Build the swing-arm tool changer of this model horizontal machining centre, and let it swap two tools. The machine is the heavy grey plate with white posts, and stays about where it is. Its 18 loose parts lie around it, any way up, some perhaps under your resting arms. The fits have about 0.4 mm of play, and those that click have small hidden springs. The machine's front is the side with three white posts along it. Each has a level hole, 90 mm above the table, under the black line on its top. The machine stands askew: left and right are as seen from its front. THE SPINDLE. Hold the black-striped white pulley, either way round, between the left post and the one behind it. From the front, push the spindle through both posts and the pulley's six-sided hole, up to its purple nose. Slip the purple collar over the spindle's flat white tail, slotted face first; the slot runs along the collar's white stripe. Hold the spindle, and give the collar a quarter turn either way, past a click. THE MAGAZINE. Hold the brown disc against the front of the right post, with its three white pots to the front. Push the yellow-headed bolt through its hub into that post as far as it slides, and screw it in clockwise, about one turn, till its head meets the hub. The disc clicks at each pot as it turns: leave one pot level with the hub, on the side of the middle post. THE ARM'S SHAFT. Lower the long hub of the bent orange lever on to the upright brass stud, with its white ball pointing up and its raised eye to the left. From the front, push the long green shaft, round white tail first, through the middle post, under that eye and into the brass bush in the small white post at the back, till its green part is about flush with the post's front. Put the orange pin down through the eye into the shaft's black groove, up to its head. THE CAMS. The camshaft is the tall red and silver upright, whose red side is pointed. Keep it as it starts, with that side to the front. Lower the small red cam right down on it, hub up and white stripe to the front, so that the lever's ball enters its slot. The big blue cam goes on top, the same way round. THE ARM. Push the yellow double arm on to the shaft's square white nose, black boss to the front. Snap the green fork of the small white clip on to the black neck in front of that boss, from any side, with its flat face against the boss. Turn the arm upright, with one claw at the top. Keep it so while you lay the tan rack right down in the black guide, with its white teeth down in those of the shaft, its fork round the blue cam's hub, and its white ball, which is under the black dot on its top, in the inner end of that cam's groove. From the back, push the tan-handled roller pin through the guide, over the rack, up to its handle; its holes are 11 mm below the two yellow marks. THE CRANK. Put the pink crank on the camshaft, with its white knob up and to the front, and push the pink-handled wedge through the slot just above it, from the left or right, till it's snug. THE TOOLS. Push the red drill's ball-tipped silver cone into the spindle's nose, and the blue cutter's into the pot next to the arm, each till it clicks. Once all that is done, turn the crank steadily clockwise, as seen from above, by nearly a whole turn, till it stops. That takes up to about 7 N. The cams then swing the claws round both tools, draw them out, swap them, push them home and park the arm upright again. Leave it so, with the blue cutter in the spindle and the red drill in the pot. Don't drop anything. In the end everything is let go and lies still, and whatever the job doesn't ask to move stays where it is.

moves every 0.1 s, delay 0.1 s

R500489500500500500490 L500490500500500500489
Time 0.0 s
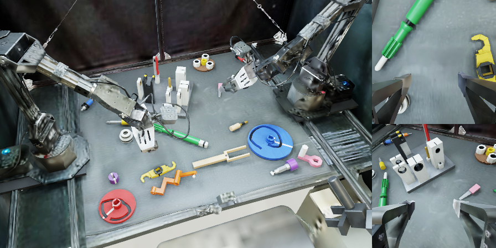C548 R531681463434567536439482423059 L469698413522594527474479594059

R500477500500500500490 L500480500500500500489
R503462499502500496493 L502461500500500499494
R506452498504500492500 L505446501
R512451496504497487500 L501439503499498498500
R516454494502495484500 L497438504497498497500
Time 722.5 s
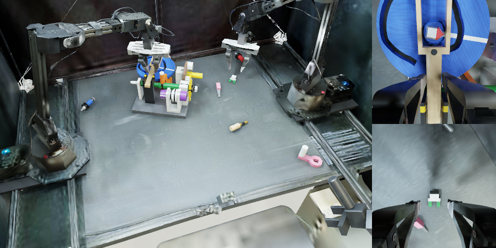C548 R549705515489597478408498540042 L464686489505599512401503516020

L499499499
L499498499
hold
hold
hold
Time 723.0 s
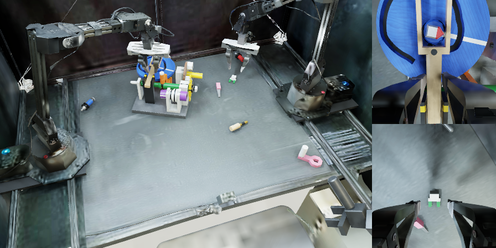C548 R549705515489597478408498540042 L464685489505599512401503516020

hold
L498499500
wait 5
L500501500
L500501500
L501501501
L501501502
L501501503
L501502503
L501502503
L501502503
L501502503
L501502503
L501501503
L501502503
L501502502
hold
hold
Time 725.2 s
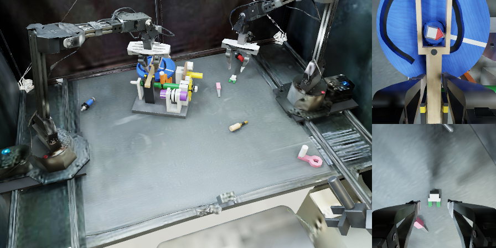C548 R549705515489597478408498540042 L464686489504599512401503516020

hold
hold
hold
hold
hold
hold
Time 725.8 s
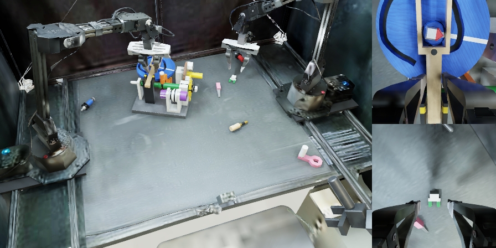C548 R549705515489597478408498540042 L464686489504599512401502516020

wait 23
L500499501
hold
L500499502
L500500503
L500500502
L500500500
hold
hold
hold
L499501500
L498501499
L499503499
L499503500
L499504500
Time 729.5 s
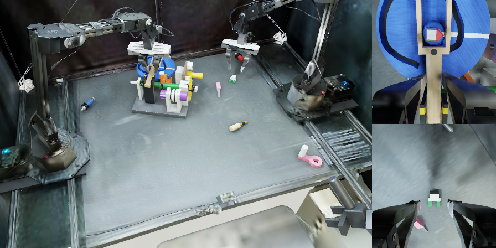C548 R549705515489597478408498540042 L464686490504599512401503516020

L499505499
L499505499
L499503499
L499503499
L499503499
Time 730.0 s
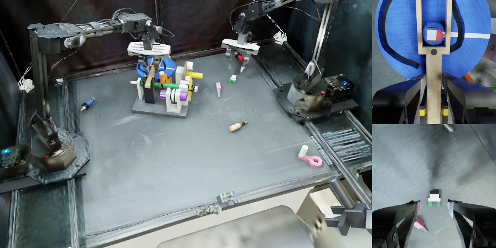C548 R549705515489597478408498540042 L464687490505599512401503516019

L499503499
L499503499
L499503499
L499503499
L499503499
L499503499
L498503498
L498504498
L498504498
L498503498
L498502498
L498502498
L498502498
L498502498
L498502498
L498502498
L498502498
L498501498
L498500498
L498500498499500500514
L498500498499500500510
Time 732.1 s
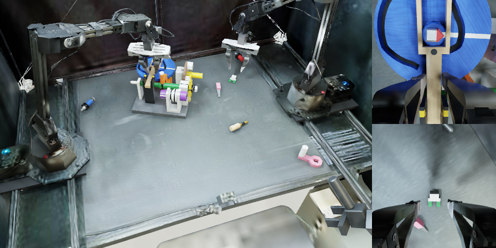C548 R549705515489597478408498540042 L464687490505599512401503516025

L498499498500500500508
L497500498
L497500497
L496500497
L496500497
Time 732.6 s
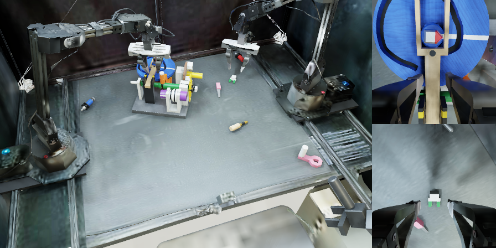C548 R549705515489597478408498540042 L464687490506599513401504516029

L496500497
L496500497
L496500497
L496495496
L496491496
L497485496
L499481497
L501478498
L501477499
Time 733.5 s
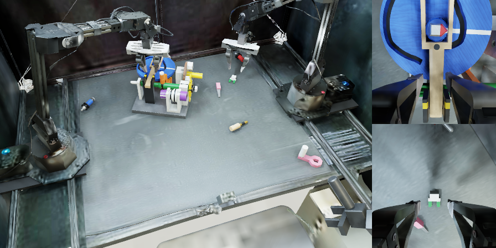C548 R549705515489597478408498540042 L463684489504599511401502516029

L501477499
L502478499
L517469490502505499500
L532461481503510498500
L541464475504513498516
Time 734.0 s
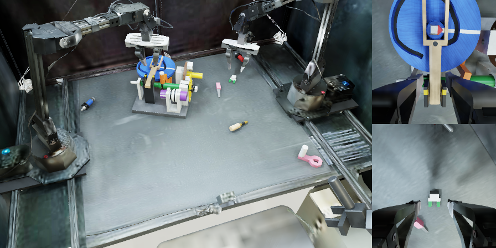C548 R549705515489597478408498540042 L468672486505599512402503520032

L542473473504513498516
L537480477504512498509
L535488478504512498500
L536493478504512499500
L537495477504512499500
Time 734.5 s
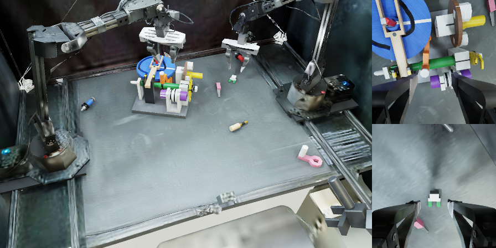C548 R549705515489597478408498540042 L482665477511598517406504535044

L539497476504513499500
L539499476504513499500
L540500476504513498500
L528500483503509498500
L527500483503509499500
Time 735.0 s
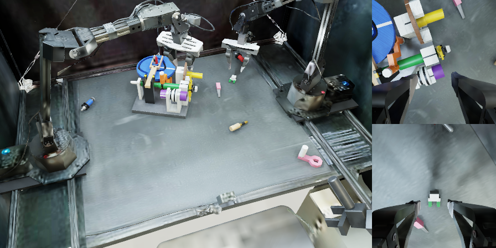C548 R549705515489597478408498540042 L497664467516597519414504550044

L531500482503510499500
L536500478504512498500
L528500480503510499500
L528500480502510498500
L531500480503511498500
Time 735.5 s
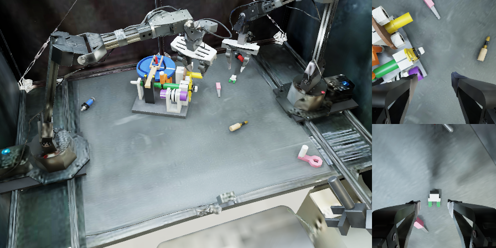C548 R549705515489597478408498540042 L508664459521596521421504561044

L536501477504512498500
L539505473504513497500
L539509471504513497500
L533510477503511498500
L529516480503510498500
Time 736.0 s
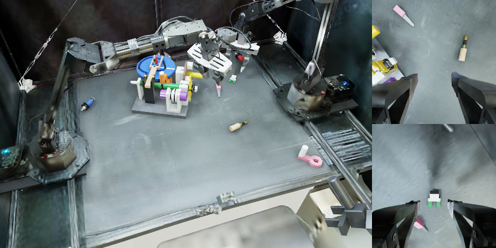C548 R549705515489597478408498540042 L524668449527594522432503574044

L528521482503509497500
L525522483503508497500
L522528484502507498500
L518534485502507499500
L516538486502507500500
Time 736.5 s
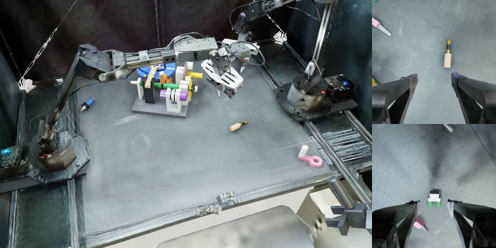C548 R549705515489597478408498540042 L533677445533592522439503579044

L513537487501506500500
L512534488501505500500
L509530489501505500500
L507525490501504500500
L505519491501504500500
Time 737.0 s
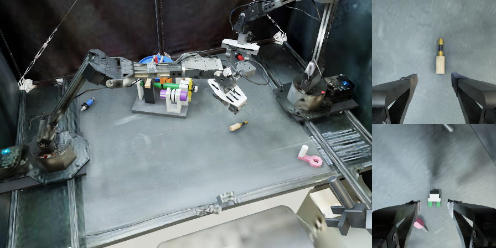C548 R549705515489597478408498540042 L538691441535591521444503583044

L504516492501503501500
L503513493
L502512494
L501510494
L500509494
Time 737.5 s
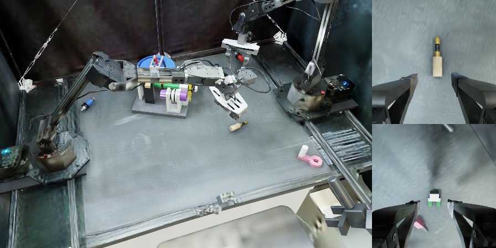C548 R549705515489597478408498540042 L539696441535591521445502584044

L500508494
L500508494
L500507494
L501506494
L501505495
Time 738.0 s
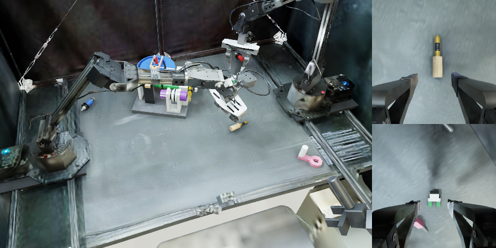C548 R549705515489597478408498540042 L539698440535591521445501584044

L501504494
L500503494
L500502495
L500502494
L500501494
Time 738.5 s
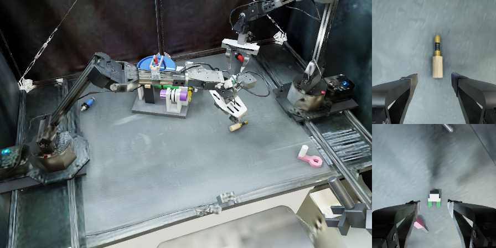C548 R549705515489597478408498540042 L539699440535591521446501584044

L500501494
L500501495
L500501497
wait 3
L502504500
L503510501
L506517503
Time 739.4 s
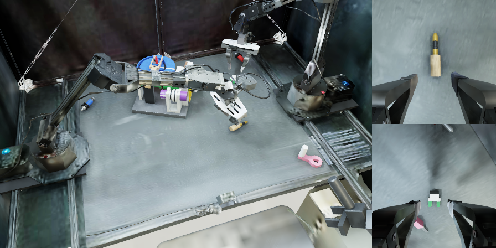C548 R549705515489597478408498540042 L539702439534592521446501584044

L507519504
L508515503500500498500
L508511504
L507508505
L505509505
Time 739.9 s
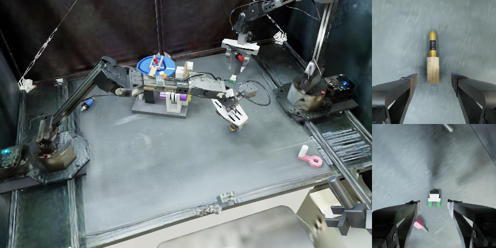C548 R549705515489597478408498540042 L541709439535591521447501585044

L505506505
L505503505
L504501505
L505500506
L505501506
